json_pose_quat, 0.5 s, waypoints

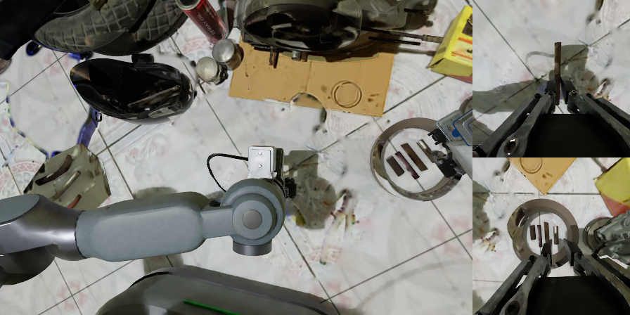R 401 -363 89, 14 13 -98, 69 -72 0, 24. L 294 -58 65, 12 1 -99, 11 -99 1, 12. Camera 334 -150 864, 0 24 -97, 14 -96 -24
{"right": {"position": [0.401, -0.363, 0.089], "rotation": [0.033, -0.924, -0.370, -0.087], "gripper": 0.024}, "left": {"position": [0.294, -0.058, 0.065], "rotation": [0.001, -0.997, -0.055, -0.062], "gripper": 0.012}}

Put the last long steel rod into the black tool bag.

{"right": {"rotation": [0.034, -0.924, -0.370, -0.088], "gripper": 0.023}, "left": {"position": [0.373, 0.108, 0.119], "rotation": [-0.021, -0.969, 0.239, -0.063], "gripper": 0.000}}
